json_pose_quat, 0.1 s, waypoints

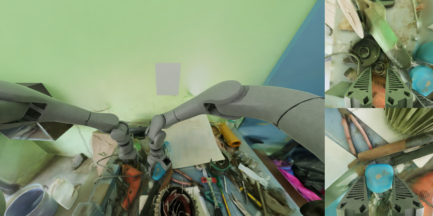R 406 70 25, 5 3 -100, -72 69 -2, 98. L 443 243 26, 8 0 -100, 5 -100 0, 53. Base. Camera 52 25 703, 86 1 -51, 1 -100 -1
{"right": {"position": [0.406, 0.070, 0.025], "rotation": [0.030, -0.393, 0.919, 0.001], "gripper": 0.098}, "left": {"position": [0.443, 0.243, 0.026], "rotation": [0.000, 0.999, 0.026, 0.038], "gripper": 0.053}, "base": [0.000, 0.000, 0.000]}

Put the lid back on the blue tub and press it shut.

{"right": {"rotation": [0.031, -0.393, 0.919, 0.004], "gripper": 0.075}, "left": {"position": [0.442, 0.243, 0.023], "rotation": [-0.003, 0.999, 0.027, 0.038]}}
